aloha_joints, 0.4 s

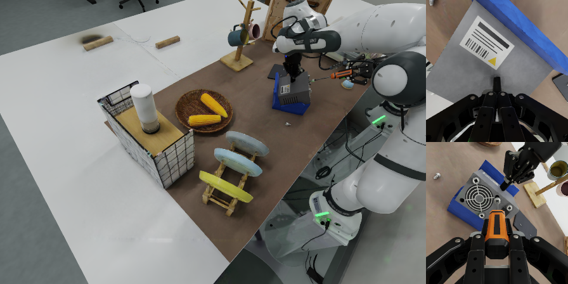R joints -1 -60 70 -160 95 165 -78, 317 -20 220, 74 42 -53, 67 -49 55, 25. L joints -3 16 -27 -102 -13 105 -91, 484 68 134, -32 -19 -93, 89 -40 -23, 0. Camera 254 958 743, 34 -44 -83, -72 -69 8
[-0.058, 0.287, -0.465, -1.786, -0.219, 1.835, -1.594, 0.00, -0.023, -1.053, 1.216, -2.788, 1.651, 2.886, -1.366, 0.28]

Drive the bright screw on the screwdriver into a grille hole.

[-0.063, 0.291, -0.469, -1.796, -0.221, 1.830, -1.600, 0.00, -0.034, -1.048, 1.221, -2.779, 1.662, 2.883, -1.374, 0.00]
